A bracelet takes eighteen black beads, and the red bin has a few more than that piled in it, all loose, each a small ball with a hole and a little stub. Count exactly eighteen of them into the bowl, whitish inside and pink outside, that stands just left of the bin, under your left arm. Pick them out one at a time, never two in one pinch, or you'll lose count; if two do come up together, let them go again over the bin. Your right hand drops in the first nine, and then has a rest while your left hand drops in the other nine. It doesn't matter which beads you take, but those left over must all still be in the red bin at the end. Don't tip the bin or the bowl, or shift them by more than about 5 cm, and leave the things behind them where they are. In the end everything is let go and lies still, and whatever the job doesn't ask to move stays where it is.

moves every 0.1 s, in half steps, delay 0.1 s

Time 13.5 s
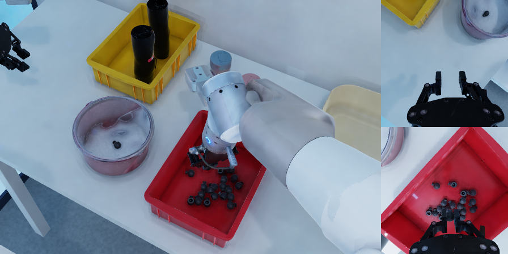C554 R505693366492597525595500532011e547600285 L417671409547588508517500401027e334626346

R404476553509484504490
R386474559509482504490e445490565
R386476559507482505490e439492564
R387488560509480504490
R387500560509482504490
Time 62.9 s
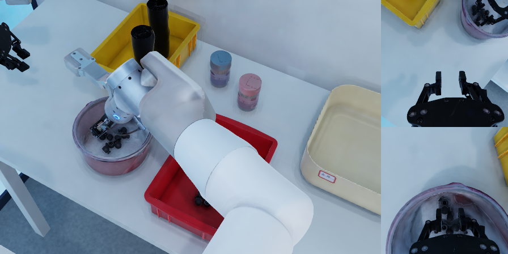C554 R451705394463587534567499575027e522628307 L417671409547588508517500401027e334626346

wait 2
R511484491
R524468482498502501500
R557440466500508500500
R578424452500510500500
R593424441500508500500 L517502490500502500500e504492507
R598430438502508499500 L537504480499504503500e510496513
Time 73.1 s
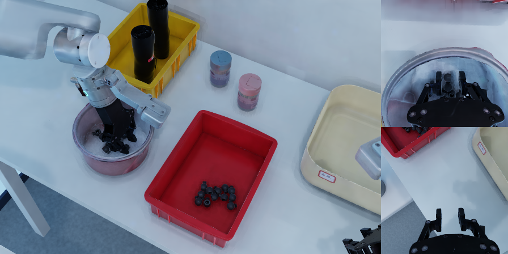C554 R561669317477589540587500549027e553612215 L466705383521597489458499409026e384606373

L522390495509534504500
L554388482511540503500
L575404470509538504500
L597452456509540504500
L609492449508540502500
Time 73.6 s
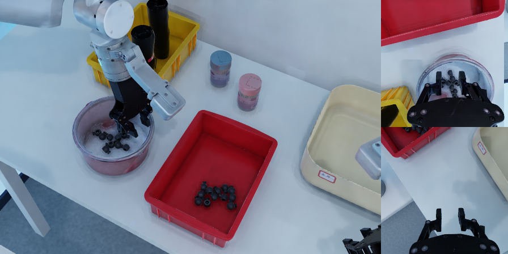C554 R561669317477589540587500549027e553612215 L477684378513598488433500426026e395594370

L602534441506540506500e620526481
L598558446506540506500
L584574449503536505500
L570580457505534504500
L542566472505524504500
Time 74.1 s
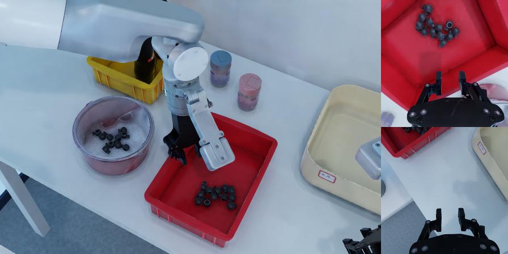C554 R561669317477589540587500549027e553612215 L501694366506599490411501454026e422600365

L522546481502514503500
L509520495501506502500
L503506498
hold
hold
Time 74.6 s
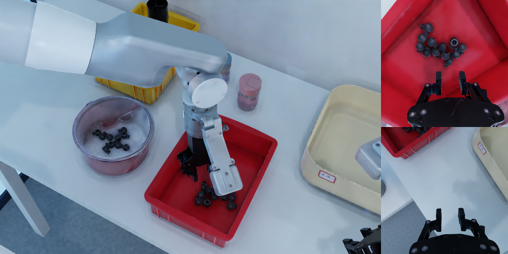C554 R561669317477589540587500549027e553612215 L505702363503600491407500462026e430606361

hold
L501522497
L500542496
L499548494
L500542496
L501528497
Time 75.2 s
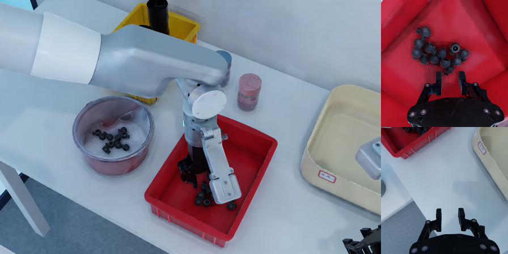C554 R561669317477589540587500549027e553612215 L505710362503600492407500462026e431610361

L501520497e497526504
L502508499500500500473e496520505
L502504495497498499473
L502500499499498498484
L503498501499500498488
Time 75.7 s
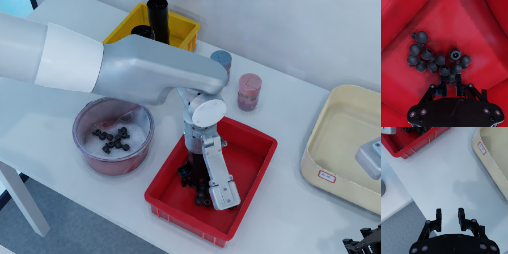C554 R561669317477589540587500549027e553612215 L505712362503600491407499462013e431614361

L503498501500500500488
L502498499500500500488
L500482500
L499464503
L500428509
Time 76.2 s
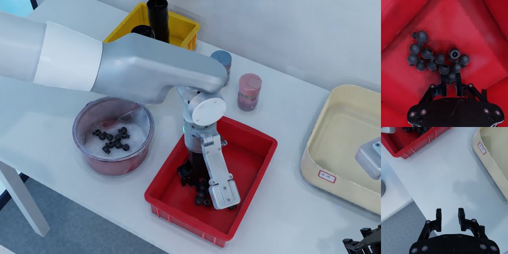C554 R561669317477589540587500549027e553612215 L505711362503600491407499463013e431612361

L499402510
L502414512
L501438511
L500470504
L501488502
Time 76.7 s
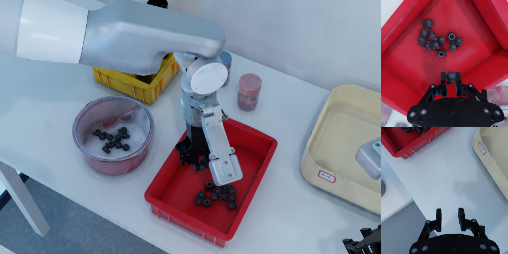C554 R561669317477589540587500549027e553612215 L504694364503600491407499462013e427603363

hold
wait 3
L480494509
L460490515499500498490
L423478534496502497490
L393470546
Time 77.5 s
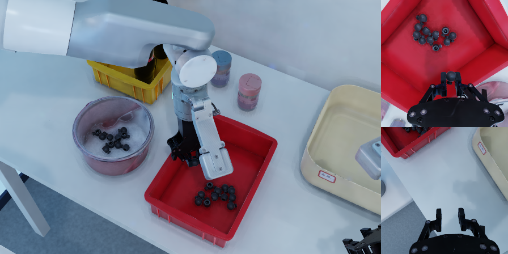C554 R561669317477589540587500549027e553612215 L498691365503599490407500463013e421600365

L377474555496502497490
L376480553496504497490
L380512551496502497490e397480512
L385540548495502498490e412494506
L416576530
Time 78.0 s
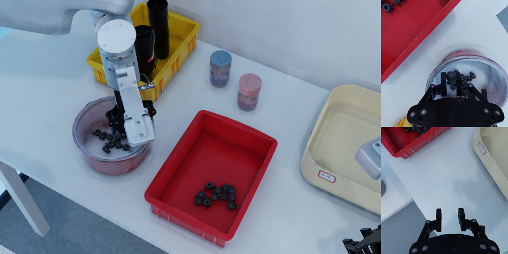C554 R561669317477589540587500549027e553612215 L466691378505599485405500468013e395596371

L453598519496500500490
L478584498494502501515
L490558499496500500515
L499528498499502498512
L497512499
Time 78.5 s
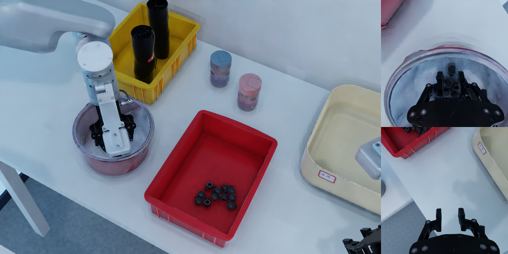C554 R561669317477589540587500549027e553612215 L461706380506598483405500468024e391601373

hold
hold
hold
hold
L500482500
L502458499498500501500
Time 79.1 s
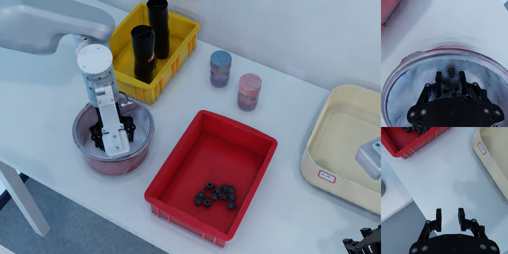C554 R561669317477589540587500549027e553612215 L461707380506598483405500468026e391601373

L520416491497502499500
L539386483496504497500
L572402465
L595430449500504496500
L607474434496506497500
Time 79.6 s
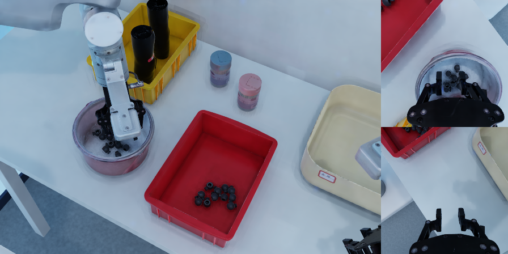C554 R561669317477589540587500549027e553612215 L472686372506598479404499470026e397595370

L612504433
L609536428496504500500e609522478
L606550427495506498500e608536472
L591560438497506499500
L584564442496504500500
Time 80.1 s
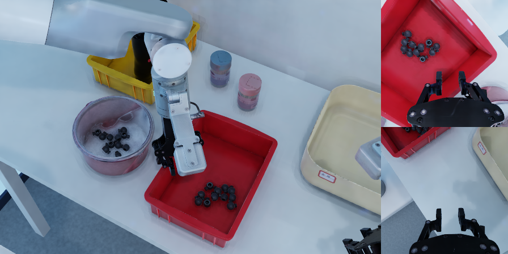C554 R561669317477589540587500549027e553612215 L499694357506597476404500474026e419600366

L557552459
L533538473
L513518490
L503506498
L501500502
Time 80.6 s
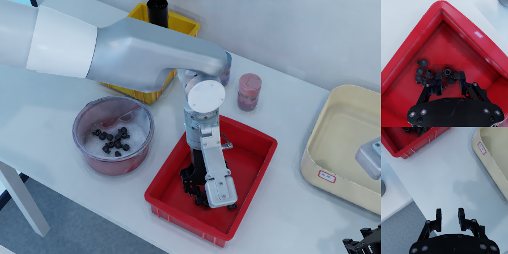C554 R561669317477589540587500549027e553612215 L507702351506597475403499475026e430608361

hold
L504524495
L506546490
L503550485
L502542487
L500526496e497530502
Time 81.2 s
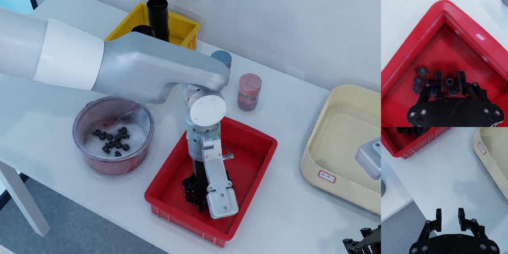C554 R561669317477589540587500549027e553612215 L508709349506597475403499474026e432612361

L498516501e492526507
L500504504
L499500510
L499498507499500498473
L499498503499500498473
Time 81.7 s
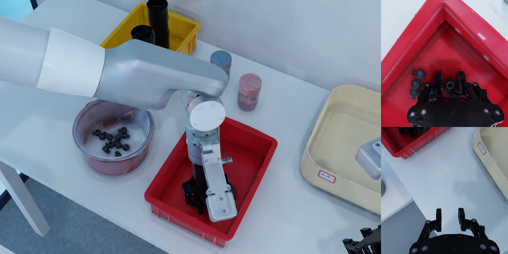C554 R561669317477589540587500549027e553612215 L507712350506597475403499475015e432616361

L500498500499500498485
L502498499500500500488
L502498499500500500488
L502498499500500500488
L500480504
L499464510
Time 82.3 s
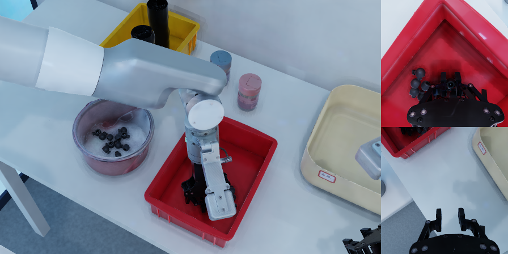C554 R561669317477589540587500549027e553612215 L507712350506597475403500475013e431615361

L498430522
L495404528
L498416526
L499440519
L499472507
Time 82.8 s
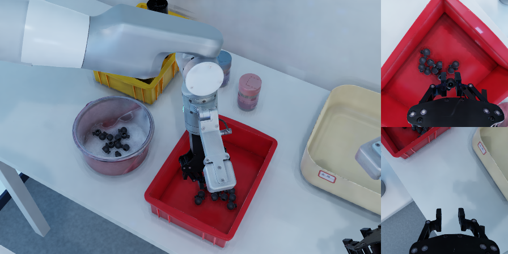C554 R561669317477589540587500549027e553612215 L506694355506597475403499475013e427607363

L502488503
hold
hold
L483496510
L467494518500502500490
L435484539500504500490
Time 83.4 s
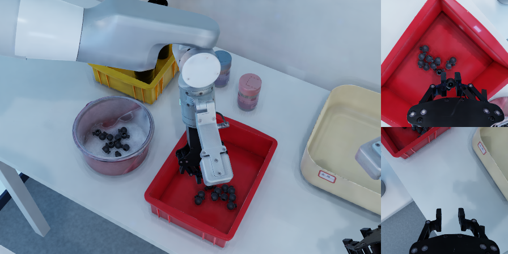C554 R561669317477589540587500549027e553612215 L504693356506596474403500475013e424604364

L410476552500506500490
L398472564503504501490
L397472562503504501490e413454516
L396482560500504500490e418460509
L395492563503504501490
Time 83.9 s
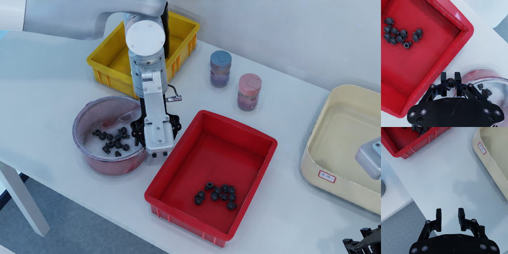C554 R561669317477589540587500549027e553612215 L479687370505596474402500482013e404598370

L402524559503504501490
L411550550500504500490
L430578534498504501490
L450592521499504503490
L471572509499502503515
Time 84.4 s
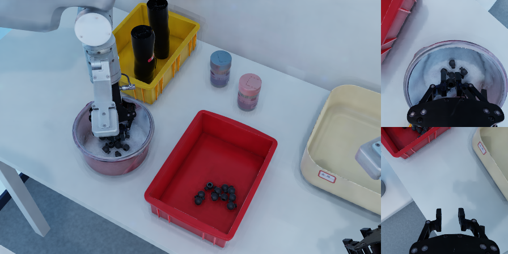C554 R561669317477589540587500549027e553612215 L461698381504597476401500487013e392598372

L483548503498500501515
L495522503500500500512
L494510501
L498504501
hold
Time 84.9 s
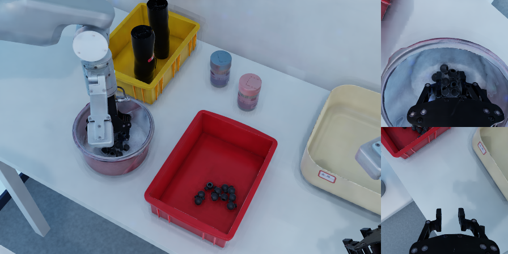C554 R561669317477589540587500549027e553612215 L458706382503597475401500487026e392603373

hold
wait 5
L500480500
L502458499502502499500
L527424487503506498500
L549400473503508498500
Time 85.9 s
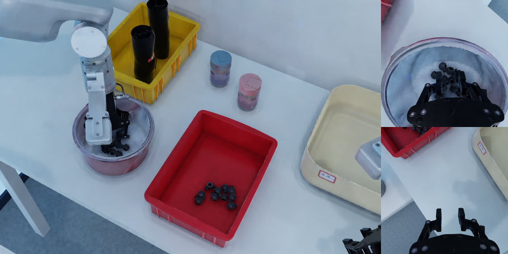C554 R561669317477589540587500549027e553612215 L458701381502597476401499488026e393600372

L580416455503508498500
L597444444504508500500
L605478433504510500500e595476477
L606498432504510500500e604486472
L602520436505508502500
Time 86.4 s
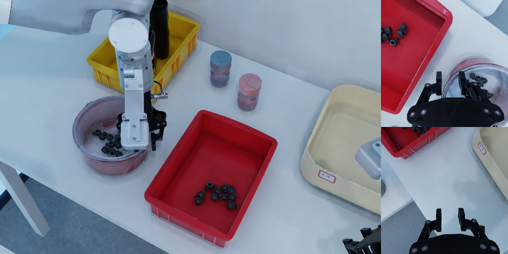C554 R561669317477589540587500549027e553612215 L480687368501598478400500493026e407594368

L603534434504508500500
L590550436502508499500
L579560440500508500500
L544554464
L517542481501504502500
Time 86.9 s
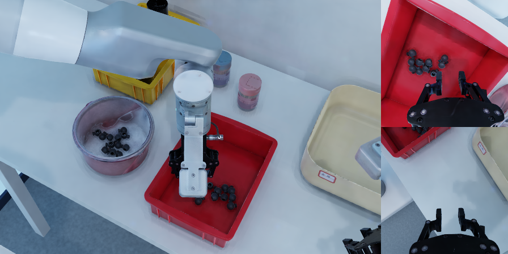C554 R561669317477589540587500549027e553612215 L502698355500598481400500499026e428600361

L503522498
L503506496e499512503
Le494508506
hold
hold
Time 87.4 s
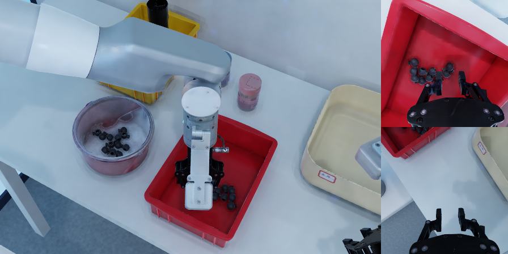C554 R561669317477589540587500549027e553612215 L503702354499598482400499501026e431605360

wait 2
L498520497499508498500
L499540494499516498500
L497548490500510500500
L499544489
L499532494
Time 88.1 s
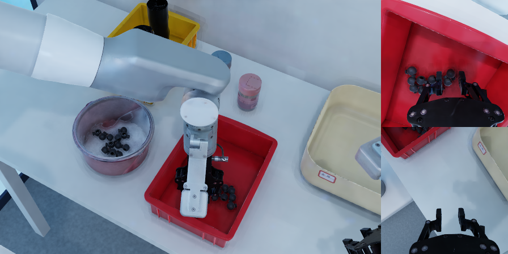C554 R561669317477589540587500549027e553612215 L503708353499598482400501507026e432608360

L498522497e499528503
L499510498501502502473e497520504
L499504494498500501473
L501502497500500500485
L501502497500500500487
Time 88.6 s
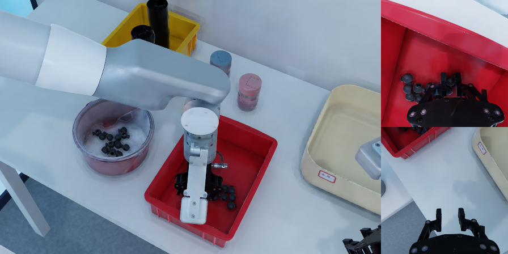C554 R561669317477589540587500549027e553612215 L503712352498598483400500507013e432612360

L501502497500500500487
L501500497500500500487
L501482502
L500464504
L503430514
L502404520
L504416520
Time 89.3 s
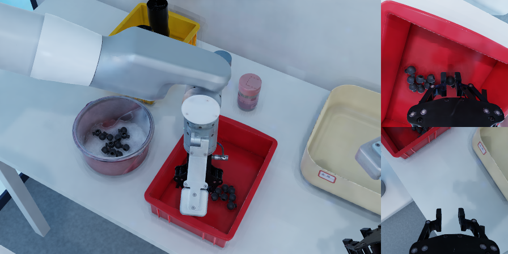C554 R561669317477589540587500549027e553612215 L502703353497598482400499507013e431608361

L504440516
L501472506
L501488502
hold
hold
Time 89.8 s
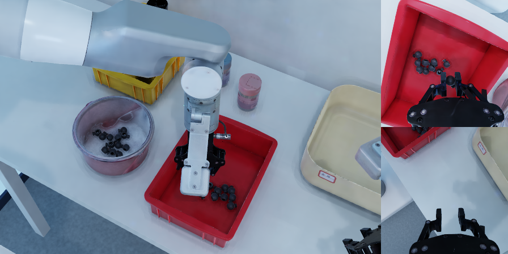C554 R561669317477589540587500549027e553612215 L503693355498598483400500507013e429602361

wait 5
L483496514
L464492527
L430482555500496500490
L404476574500492500490
L390478586500490500490
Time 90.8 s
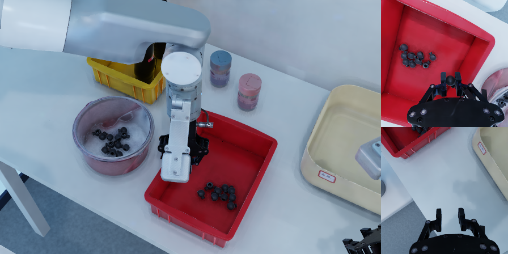C554 R561669317477589540587500549027e553612215 L493690362498598482400499506013e420599365

L389482584502492499490e405460518
L390504582502492499490e415468513
L391518584500492500490
L416558563500492500490
L444590540500492500490
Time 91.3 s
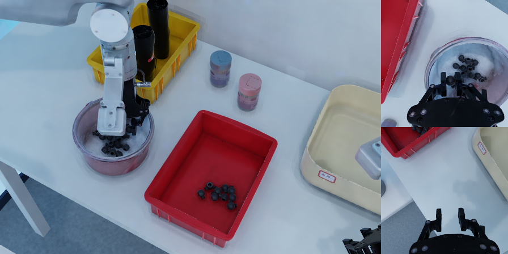C554 R561669317477589540587500549027e553612215 L467691382501598482400501500013e399594370

L469582510497496504514
L487558501499498503509
L500528500500500500506
L497512499e497514504
L498504501
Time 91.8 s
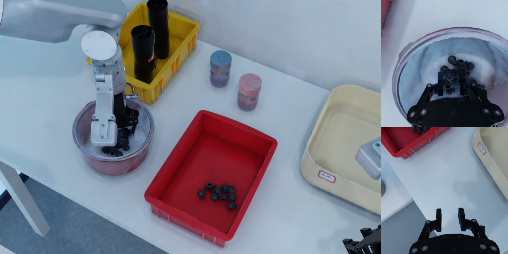C554 R561669317477589540587500549027e553612215 L462704385500598482400500498021e397600372

hold
hold
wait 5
L502478499
L503456498500498500500
L530420483502496499500
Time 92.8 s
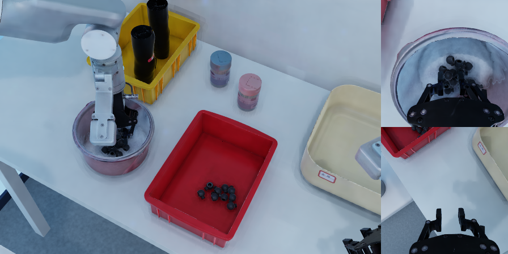C554 R561669317477589540587500549027e553612215 L461701385500598482400499497021e398599372

L551400469502494499500
L585420446
L603454434502498499500
L610492423
L610512423500498500500e603504470
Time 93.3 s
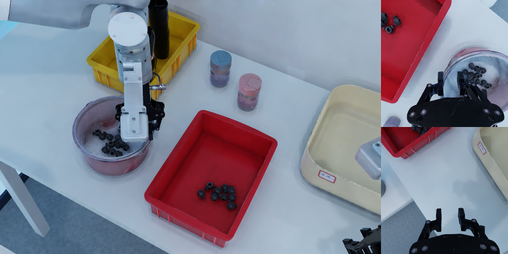C554 R561669317477589540587500549027e553612215 L479686374501598482400499492021e406594368

L607536420e602520466
L602546428501498502500
L593556428500496500500
L586560432
L558550452
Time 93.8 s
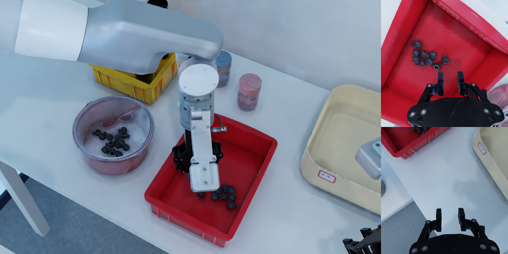C554 R561669317477589540587500549027e553612215 L507697355502599483401500488021e430601360

L534538467497498499500
L514520488e511526496
L504506495e503516501
hold
hold
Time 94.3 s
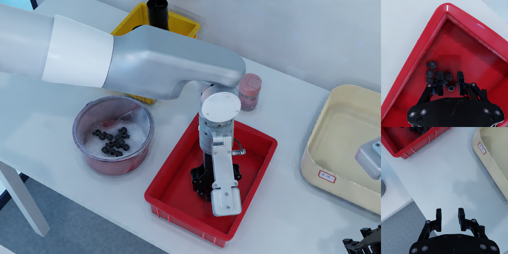C554 R561669317477589540587500549027e553612215 L511702351502598482401500487021e436608357

hold
hold
L500522496501508502500
L500546491501516502500
L499552482498512501500
L500546479
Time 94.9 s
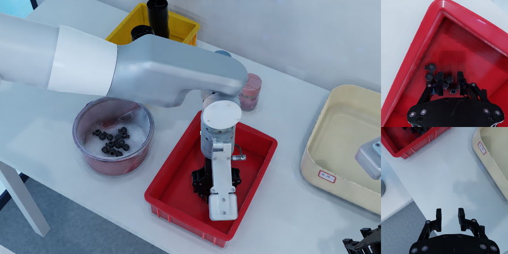C554 R561669317477589540587500549027e553612215 L511708351500599483400499494021e437613357

L500528496
L500516509
L499504523
L498500526
L499500519500500500478
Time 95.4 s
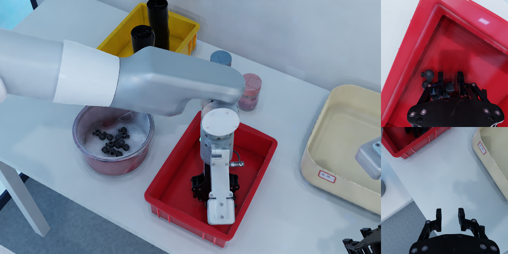C554 R561669317477589540587500549027e553612215 L511712353500598482400499494021e437619357

L499500507500500500478
L500502500498500501488
L500500500500500500488
L501500497499500498488
L500482500
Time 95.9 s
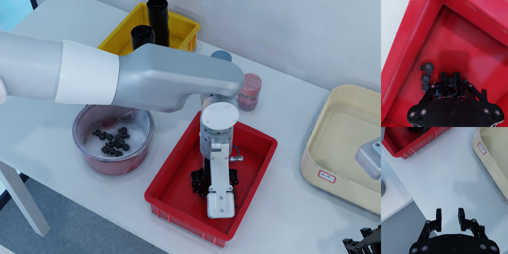C554 R561669317477589540587500549027e553612215 L511712355501598482400500494012e436619357

L500464504
L502428515
L502404520
L504414520
L503440514
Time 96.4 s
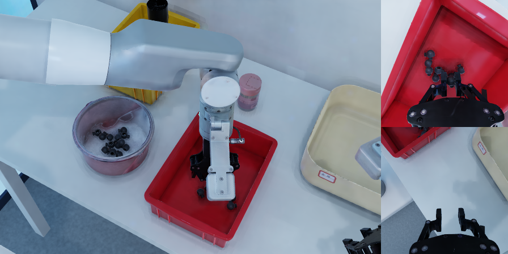C554 R561669317477589540587500549027e553612215 L510698357500598481400499494012e435613359

L501470506e501474497
L502488503e503484496
L500498504
hold
hold
